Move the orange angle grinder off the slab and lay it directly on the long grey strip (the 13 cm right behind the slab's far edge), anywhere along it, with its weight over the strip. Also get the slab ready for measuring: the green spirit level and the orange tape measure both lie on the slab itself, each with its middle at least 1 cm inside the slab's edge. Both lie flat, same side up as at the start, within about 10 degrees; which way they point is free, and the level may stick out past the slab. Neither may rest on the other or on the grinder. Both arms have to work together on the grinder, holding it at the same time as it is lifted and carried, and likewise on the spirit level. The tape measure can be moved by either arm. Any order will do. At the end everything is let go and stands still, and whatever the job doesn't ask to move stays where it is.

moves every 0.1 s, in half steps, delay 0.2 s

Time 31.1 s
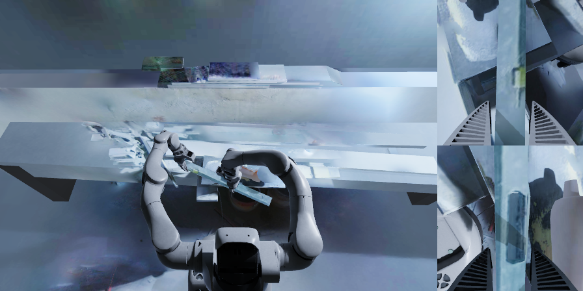C557 R515850407512598514543483588070e562723367 L445850443520598503457511410070e430728367

R507500499
R506500496
R504500497
hold
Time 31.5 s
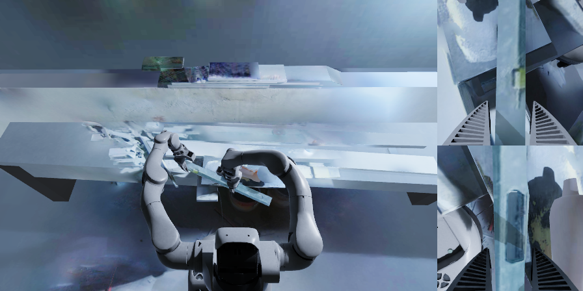C557 R516851407512598513544483588070e562722367 L445850443520598503457511411070e430728367

hold
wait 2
R500466500500500500505 L501466498500500500505
R501434498500500500505 L501434498500500500505
R501410503503498504512 L503408499502498496512
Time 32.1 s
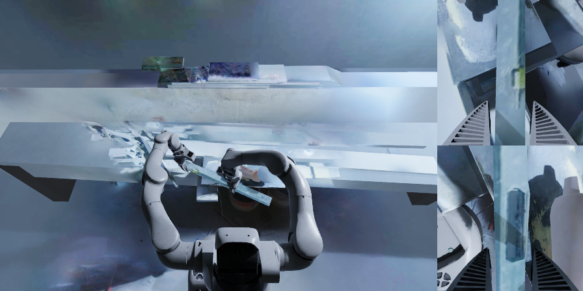C557 R516850406513598513544483588071e562721367 L446850443520598502456511411071e429727366

R503404504504496504510 L513404493502496496510
R513434511508496506511 L537436489505496494511
R520464519510494507507 L556466490507496490507
R522482522511494510500 L566484488508496488500
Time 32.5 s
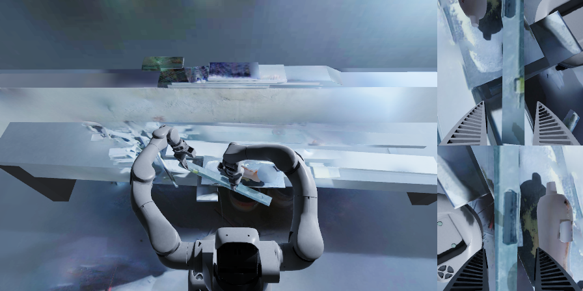C557 R519834406512598515542481589085e568711366 L451833441522597504457514411085e418715362

R513490515505496507500 L538492492504498493500
R515492514505496507506 L538494490504498493505
R518492518507494508505 L556494490507496490505
R524490519508494511500 L572492487508496488500
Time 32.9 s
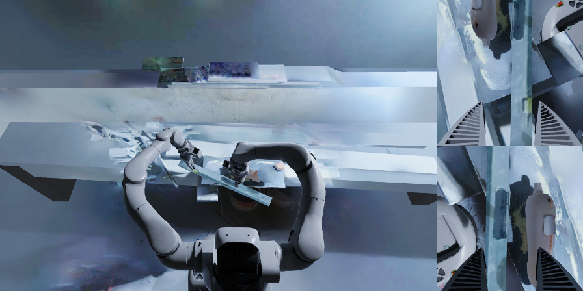C557 R523831409507598521540479589090e578707364 L461832439528596508458520411090e413711359

R512492513507496508500 L543494490504498493500
R513492513507498508506 L542494492504498493506
R518490518509494509506 L557492493507496490506
R524488519508494511500 L572490489508496488500
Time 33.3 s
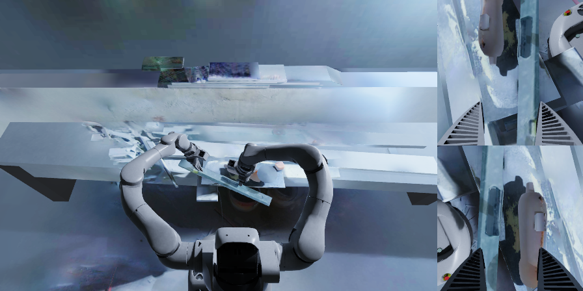C557 R527830412502597525538476589092e586706362 L472831437534593512461526412093e410711358

R513492511505496507500 L547492492504498493500e487514494
R513492513505496507506 L545494491504498493505e487518494
R516490517509494509506 L551504483504496491505
R519488516508496511500 L557500484504498491500
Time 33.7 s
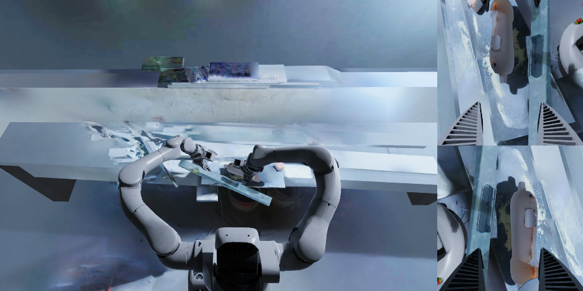C557 R531829415497595530536474590097e594705358 L484828436540590517464533413098e409711357

R512490513504496509500 L545496491504498493500
R507496513504496506500 L538500495503498495500
R504500511504496504500e522514487 L534504495503498495500
R502502510504498504500e521516490 L530504497
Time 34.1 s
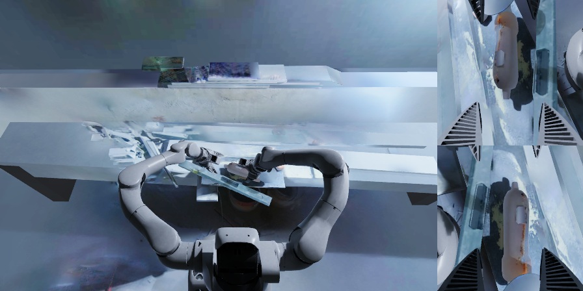C557 R535827418491594534534471589101e602705354 L493828434544587521466537414101e408713356

R500504504 L523504498502498496500
R498504504503498504500 L521502499e500514500
R495504502 L515504496
R498506499 L507508495500500500500
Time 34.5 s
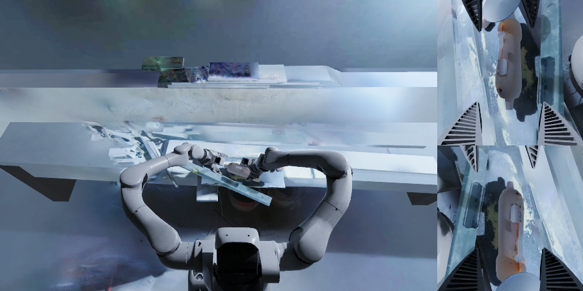C557 R537827421489592537534469589101e605707352 L500828433547585523468541414101e409715357

R497504501501498503500 L508506497
R497506501 L511502501501500498500
R498506499500498504500 L511500501
R498504499 L508500502
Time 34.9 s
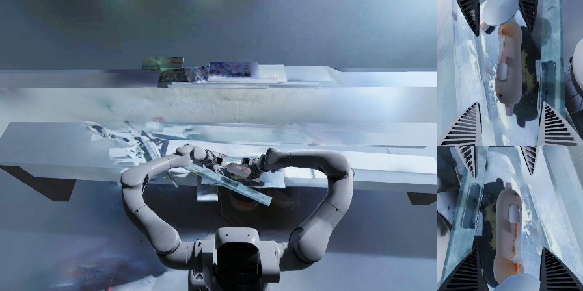C557 R538827421488592537533468589101e606707352 L502830432547585523468540414101e409716357

R496504498 L504500502
R494502499
R494502499
R495502497
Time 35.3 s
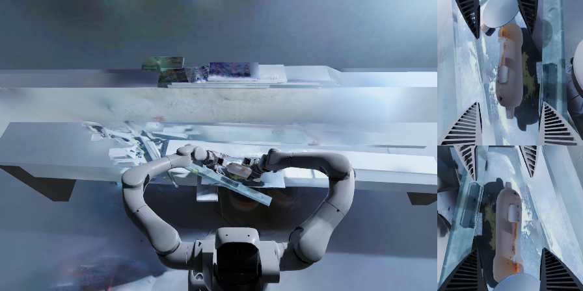C557 R538828421487592537533469589101e607708351 L503830432548585523468541414101e410717358

R495502497
R496502498
R496502498
hold
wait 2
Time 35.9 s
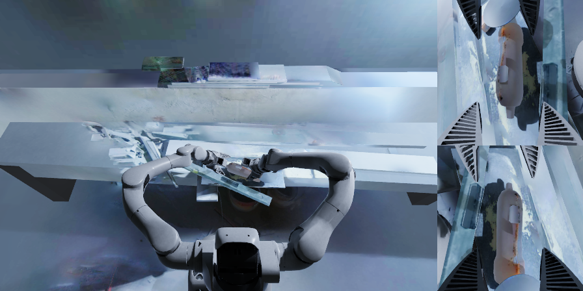C557 R538828421486592537533469589101e607709352 L503830433548585523468541414101e411718358

hold
R495526511 L515524510501500498493
R492550521 L528544516501500498493
R494546517 L527542509500502500495
R494538513500502500496 L524536505500504500491
R493536514 L522532509500502500491
R493534514 L521532508
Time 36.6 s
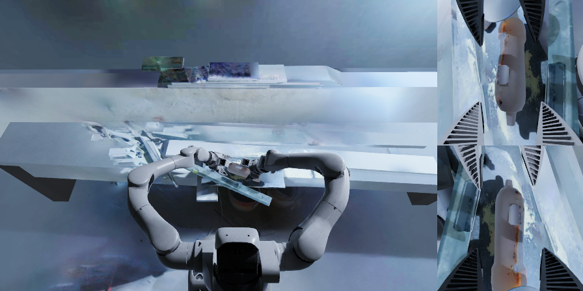C557 R537835424487592537534469589100e605712354 L507836435548584523469541414091e414721361

R491524513 L519526507
R493512510 L512516504
R493510510 L510512503
R493510510 L509510504
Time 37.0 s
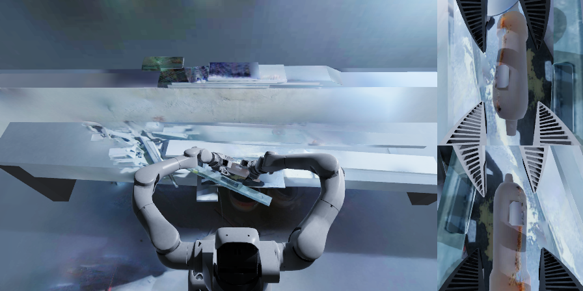C557 R536842426487592537534469589097e602716355 L510842436548585523469541414084e419724363

R492510507 L509512504
R492508507e496518503 L507510504
R494508508e496518503 L507510504
R503512504 L507508504
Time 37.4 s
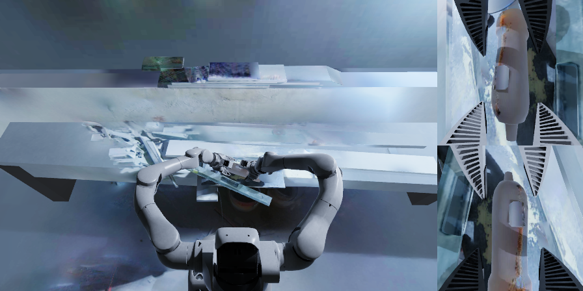C557 R535844427487592537534469589097e601718356 L511844437548585523469541414084e421726364

R504506502499502497475 L505504503502502501475
R499500502500500500475 L504500502502502501475
R499498502500500500489 L502500501500502500489e496508498
Le496508498
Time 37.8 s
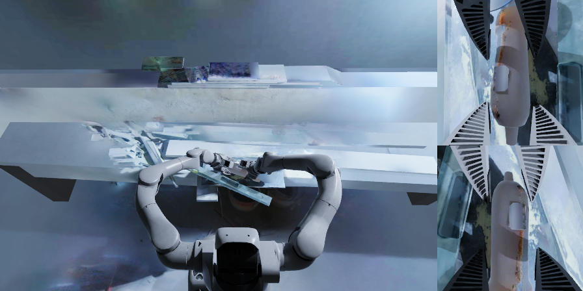C557 R535845428487592537534469589076e601720357 L512845437548585523469541414063e422727364

hold
hold
R500494500500500500460 L500496500503502499460
R500492500 L502494501
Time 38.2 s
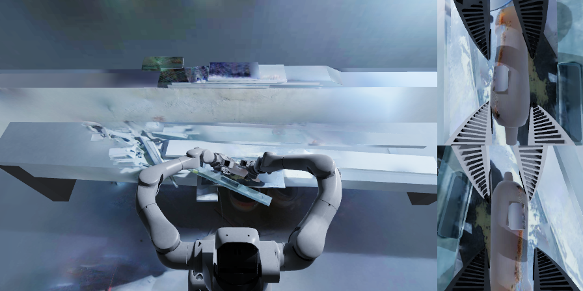C557 R535845428487592537534469589076e601720357 L512845438548585522468541414063e422728364

R500494500 L502494501
R499494502 L502496501
R499494502 L502496501
R499494502 L502496501
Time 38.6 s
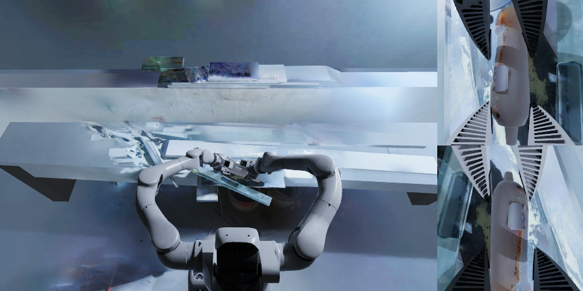C557 R535845428487592537534469589076e601720357 L512845437548584523468541415063e421728364

R499494502 L501496503
R498494504 L501496503
R498496504 L499496502
R498496504
hold
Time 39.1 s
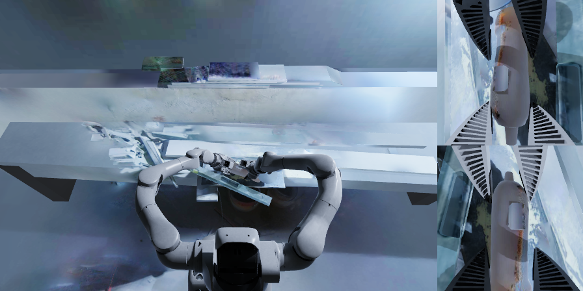C557 R535845428487592537534469589075e601720356 L512845437549584523468542415063e421727364

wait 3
R498472504 L501474503
R499446506 L500448504498498499490
R499438520500496500490 L498438517500496500490
R498444530502494501490 L496444525500494500490
R498458553502492501490 L496458543500490500490
R496472570502488501490 L495472555500486500490
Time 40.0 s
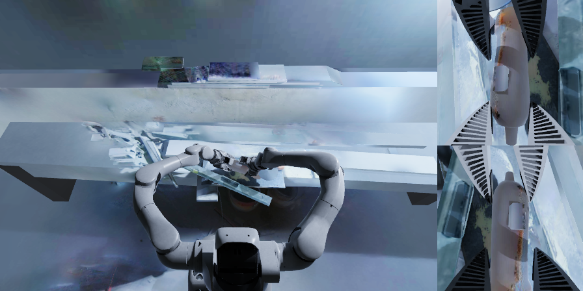C557 R535836430486592536533470590075e601715356 L512836439548584523469541415063e420723363

R497486550503492499490e487510509 L497486541500490500490
R498496548500492500490e486520511 L496498538500490500490e517514506
R497506559497488501490 L496506547497486501490e527520509
R496506561500490500490 L496508547498486499490
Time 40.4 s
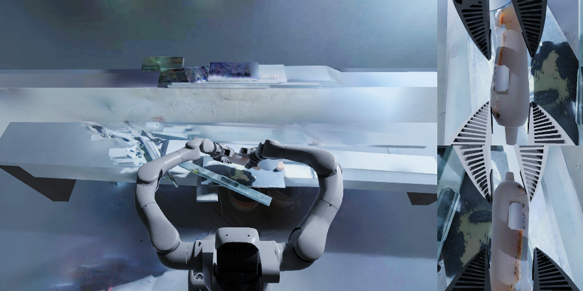C557 R535830441484592536526469592074e598714358 L511830449546584527475542413063e423722365

R496512558500490500490 L496512547498488499490
R496516565500486500490 L496516552498486499490
R496514561502488501490 L498514548497488501490
R498520557500488500490 L500520545497488501490
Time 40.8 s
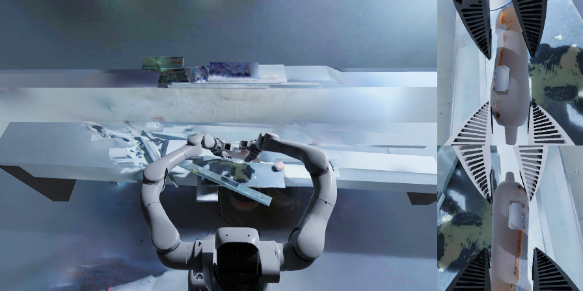C557 R534830453481592534519469593074e593718361 L510830459544584531482542411062e428724366

R499524560500488500490 L499522547498486499490
R498524553500490500490e453566510 L499522538500488500490
R498532535500494500490 L501530525500492500490
R500538522499496502490 L503534517
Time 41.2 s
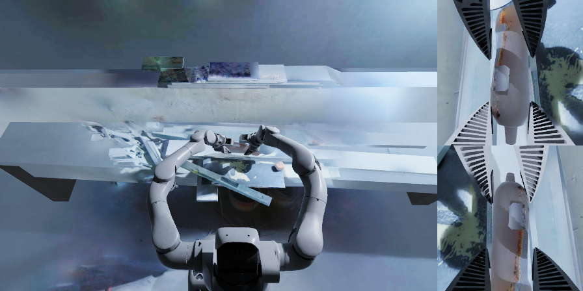C557 R534833466478592532510469595073e584728364 L509833470541584535491542410062e439727368

R501536516 L504534511498496499490
R500526513500498500490 L502524505
R499524506 L502522501
R500522504 L502520501
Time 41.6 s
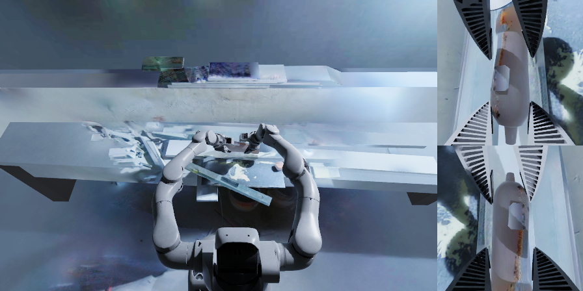C557 R534838470477592531508470595073e577737364 L509838473540584536493542410062e446731369

R501520503 L503518499
R499518502 L503516499
R499516502 L501516498
R502512501 L502512496
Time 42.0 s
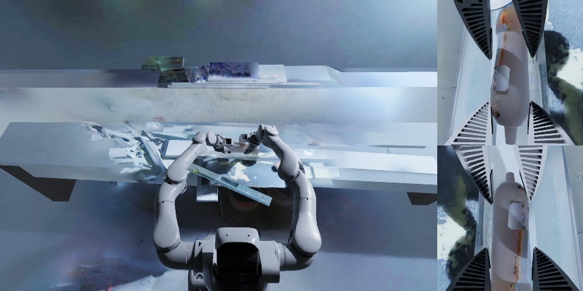C557 R534841470477592532508470595073e574741364 L509841473540584536493542410062e449732369

R500512500 L502510496
R502514501 L504512497
R502512501 L504512497
R500508500500498500532 L502508496498498499530
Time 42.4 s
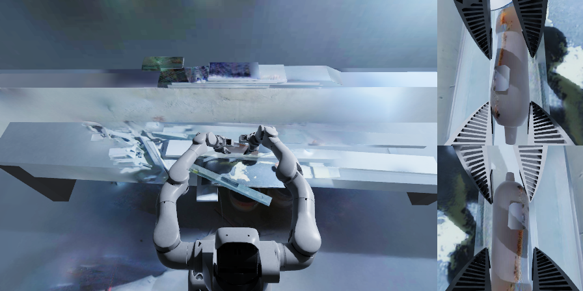C557 R534843470477592531508470595073e572743363 L509843474540584536493542409062e451733369

R500504500502498501532 L502504496498498499530
R500506500502500501529e505502498 L502504496500500500528
R506506496498500499506e501504498 L499504497499500502506
R510512494 L496504498
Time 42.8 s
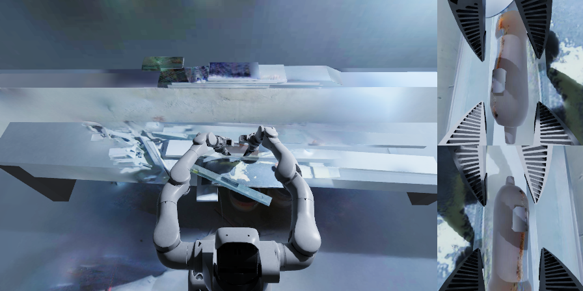C557 R533843471476592532507468595100e571744363 L510843473540584536494542409087e452734368

R495504497 L499504497
R497506496 L499504497
R504504500 L501502498
Re507498499
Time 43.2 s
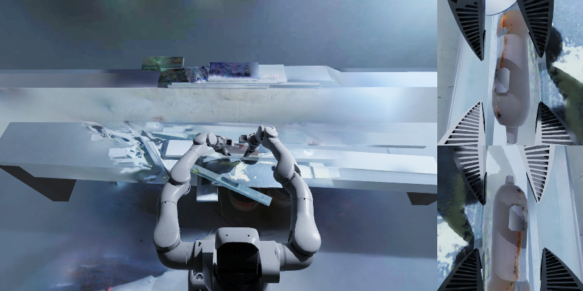C557 R533843471477592532507469595102e571745363 L509843473540584536494542409090e452734368

Re509496500
R496488509
R499492506
hold
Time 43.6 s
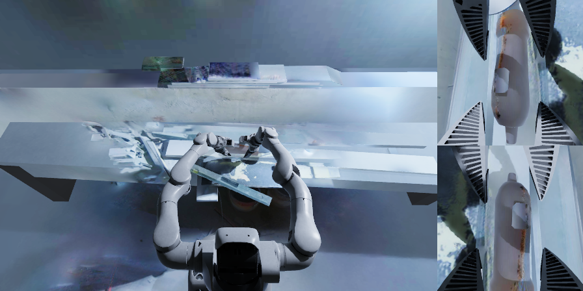C557 R534844470477592531507470595102e571745363 L509844473540585536494541409090e453734368

hold
hold
hold
hold
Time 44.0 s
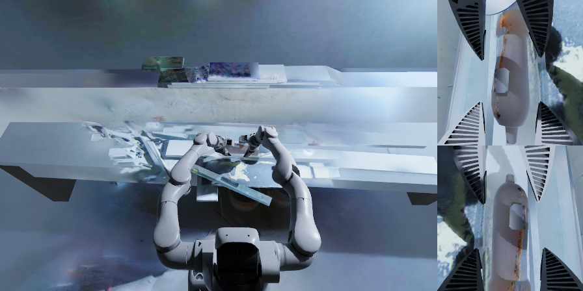C557 R534844471477592531507469595102e571744363 L509844473540585536493541409090e452734368

R508472488e554434509 L488474487
R515442479e582394510 L477446475
R530406472e592376499 L456416471502498501509
R532392471 L450404470503498499509
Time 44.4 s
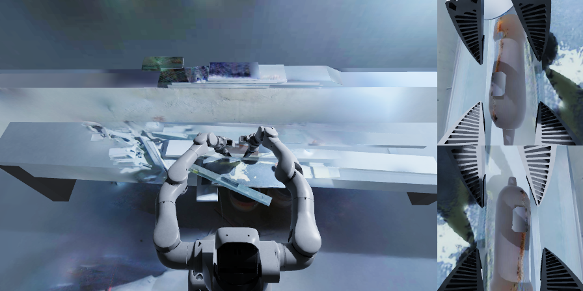C557 R533840468476592531506470595102e577735363 L509840470540585534492541409090e444730368

R527384469503502499505 L449398468503498499514
R528382467503502499505 L450394466502496501510
R521426481 L469430482502498501506
R513468497e518488491 L484468501e476498490
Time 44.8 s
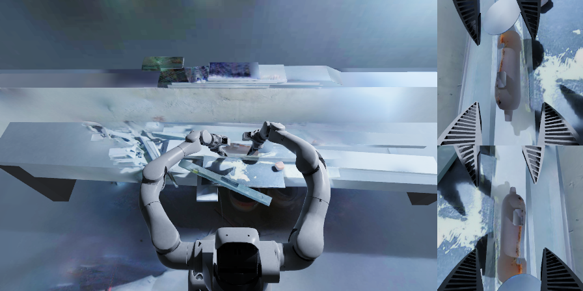C557 R537822461477592531506470595105e589718362 L502824463540585535493541409104e426722366

R507498499e508508497 L494494504e493510496
R503506495 L496506498
R503510495 L496504498
R500506496
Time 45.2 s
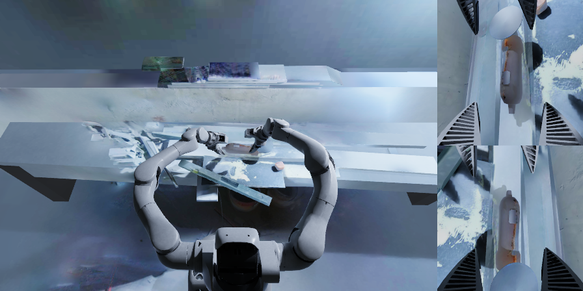C557 R539815461477592533507468595106e594712360 L500817462540584536493542409107e420718363

R502504496
hold
hold
hold
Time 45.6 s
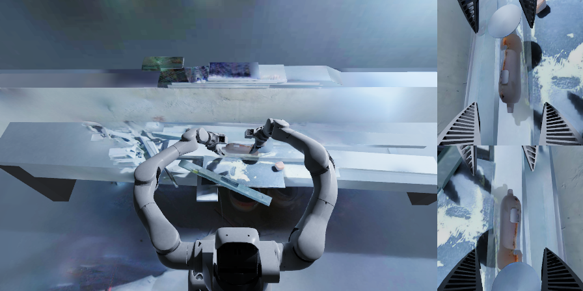C557 R540816460477592532507469595106e594712360 L499818461540585535493541409107e420718363

hold
hold
hold
hold
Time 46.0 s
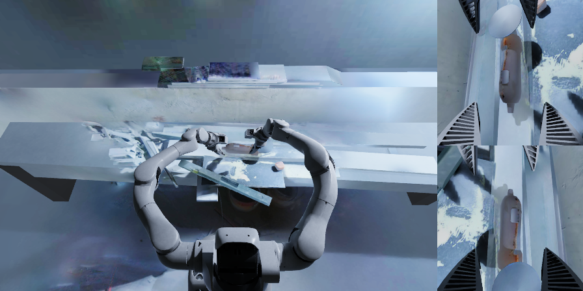C557 R540816460477592532507469595106e594712360 L499818461540584536493541409107e419718363

hold
hold
hold
hold
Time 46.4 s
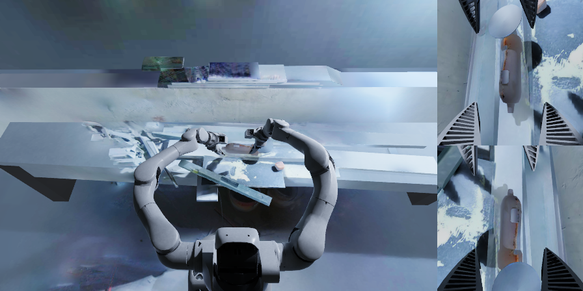C557 R540816460477592532507469595106e594712360 L499818461540584536493541409107e419719363

hold
hold
hold
hold
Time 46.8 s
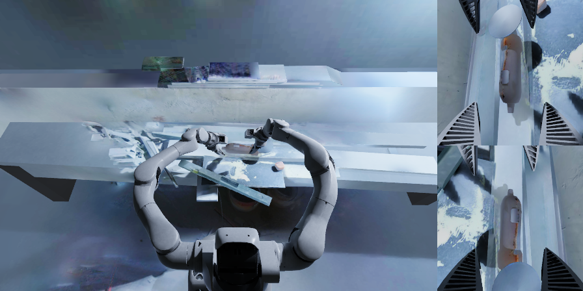C557 R540816460477592532507469595106e594712360 L499818461540584536493542409107e419719363

done
